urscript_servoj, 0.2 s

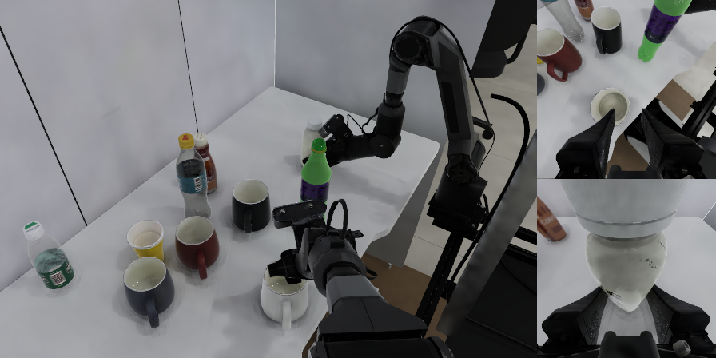R joints 4 116 -20 0 -59 0, 356 -289 36, 84 4 -55, 4 -100 -1, 58. L joints -55 66 -28 7 24 -16, 158 100 138, 32 -41 -85, -69 -72 8, 41. Camera -41 519 754, 41 -62 -67, -83 -56 0
servoj([0.0729, 2.0327, -0.3485, 0.0082, -1.0328, -0.0041]) # right
rq_move(108) # right
servoj([-0.9635, 1.1511, -0.4805, 0.1168, 0.4164, -0.2876]) # left
rq_move(150) # left

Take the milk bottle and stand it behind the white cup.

servoj([0.0729, 2.0350, -0.3485, 0.0082, -1.0373, -0.0041]) # right
rq_move(138) # right
servoj([-0.9681, 1.1460, -0.4793, 0.1171, 0.4357, -0.2949]) # left
rq_move(149) # left
